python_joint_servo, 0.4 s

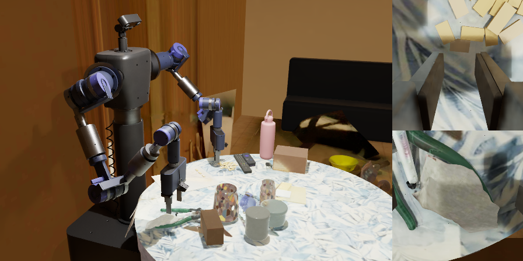R joints 118 -68 -67 -105 14 140 -3, 410 -480 98, -1 1 -100, -2 -100 -1, 90. L joints 44 82 -32 -93 -45 108 -111, 397 132 26, 0 0 -100, 52 -85 0, 23. Camera 934 -1678 878, -32 88 -34, 94 34 0
right.servo_j([2.057, -1.192, -1.169, -1.833, 0.239, 2.435, -0.060])
right.gripper.move(0.090)
left.servo_j([0.765, 1.438, -0.562, -1.617, -0.783, 1.879, -1.942])
left.gripper.move(0.023)

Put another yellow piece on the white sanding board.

left.servo_j([0.777, 1.433, -0.555, -1.607, -0.773, 1.857, -1.935])
left.gripper.move(0.021)
